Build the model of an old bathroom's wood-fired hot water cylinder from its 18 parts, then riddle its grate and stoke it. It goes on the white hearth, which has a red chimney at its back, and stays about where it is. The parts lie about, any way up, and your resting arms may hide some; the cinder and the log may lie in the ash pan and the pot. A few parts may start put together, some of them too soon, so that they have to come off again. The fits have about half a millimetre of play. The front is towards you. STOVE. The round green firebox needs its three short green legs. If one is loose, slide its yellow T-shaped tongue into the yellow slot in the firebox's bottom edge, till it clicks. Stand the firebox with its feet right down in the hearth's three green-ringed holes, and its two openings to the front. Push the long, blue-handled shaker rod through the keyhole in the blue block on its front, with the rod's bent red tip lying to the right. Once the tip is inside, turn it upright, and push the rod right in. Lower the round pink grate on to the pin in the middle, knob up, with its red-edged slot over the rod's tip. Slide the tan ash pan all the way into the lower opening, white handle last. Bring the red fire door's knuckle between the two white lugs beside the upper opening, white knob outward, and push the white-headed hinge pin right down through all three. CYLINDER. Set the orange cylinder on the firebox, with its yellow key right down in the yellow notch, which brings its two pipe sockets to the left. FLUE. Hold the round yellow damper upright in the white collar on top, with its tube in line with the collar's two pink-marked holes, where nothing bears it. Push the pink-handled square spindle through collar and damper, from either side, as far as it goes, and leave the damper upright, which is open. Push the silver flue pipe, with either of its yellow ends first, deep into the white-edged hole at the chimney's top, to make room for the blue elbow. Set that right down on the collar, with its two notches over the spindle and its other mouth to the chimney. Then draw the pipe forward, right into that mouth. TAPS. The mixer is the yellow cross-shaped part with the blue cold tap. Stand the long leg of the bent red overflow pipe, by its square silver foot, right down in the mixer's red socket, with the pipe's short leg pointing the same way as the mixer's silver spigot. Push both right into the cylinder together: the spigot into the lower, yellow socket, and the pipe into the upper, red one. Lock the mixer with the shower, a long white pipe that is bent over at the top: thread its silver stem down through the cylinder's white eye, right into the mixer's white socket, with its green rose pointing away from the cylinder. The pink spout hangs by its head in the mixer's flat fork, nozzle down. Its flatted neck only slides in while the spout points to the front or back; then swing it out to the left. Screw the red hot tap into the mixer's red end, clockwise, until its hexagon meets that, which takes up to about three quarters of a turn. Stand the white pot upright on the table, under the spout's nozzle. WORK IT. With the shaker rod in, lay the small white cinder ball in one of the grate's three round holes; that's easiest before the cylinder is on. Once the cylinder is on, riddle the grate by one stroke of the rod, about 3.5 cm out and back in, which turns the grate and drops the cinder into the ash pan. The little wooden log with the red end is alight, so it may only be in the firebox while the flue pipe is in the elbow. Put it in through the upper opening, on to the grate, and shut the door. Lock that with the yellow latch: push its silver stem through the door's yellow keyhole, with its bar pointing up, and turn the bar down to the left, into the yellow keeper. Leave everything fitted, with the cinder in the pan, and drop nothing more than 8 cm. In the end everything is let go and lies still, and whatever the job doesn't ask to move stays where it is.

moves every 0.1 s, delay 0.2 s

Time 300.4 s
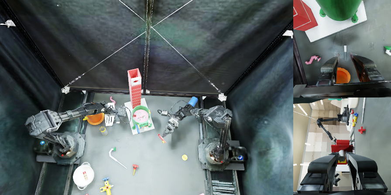C564 R534774318433505426500400493012 L461792352528596502501502400034

R493494508495505502490 L496513496498500503500
R496493505498503502490 L497513495497500503500
R498494501 L497513495498500503500
R499495500 L496513495497499503500
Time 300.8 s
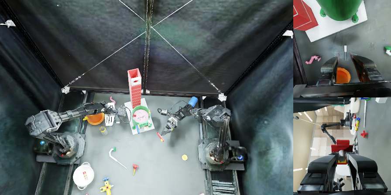C564 R532773320429501430500400499012 L461792353528596502502502400034

R499494500 L496513496498500503500
R499495500 L497513495498500503500
R499495500 L496513496498500503500
R500496499 L496513496498500503500
R500497499 L496513495498500503500
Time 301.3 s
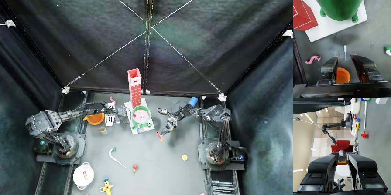C564 R531773320428500430500400500012 L461792353528596502502502400034

R500497499 L496513496498500503500
R501497498 L496513496498500503500
R500497499 L496513496498500503500
R500497499 L496513495497499503500
R500498499 L496513496498499503500
R501497498 L497511496498500503500
R500498499 L497511496498500503500
